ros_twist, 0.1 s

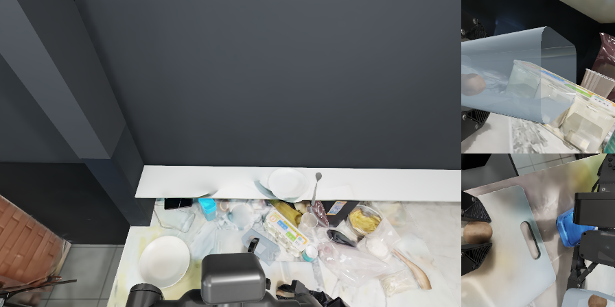R 155 -262 24, 26 56 -79, 91 -42 0, 28. L 373 -167 81, 89 -44 -14, -29 -29 -91, 66. Camera -53 10 1303, 65 -2 -76, 0 -100 3

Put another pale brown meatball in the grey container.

right_twist: {linear: {x: 0.044, y: -0.020, z: 0.179}, angular: {x: 0.01, y: -0.13, z: -0.13}}
right_gripper: {position: 0.021}
left_twist: {linear: {x: 0.000, y: 0.000, z: 0.000}, angular: {x: 0.00, y: 0.00, z: 0.00}}
left_gripper: {position: 0.025}
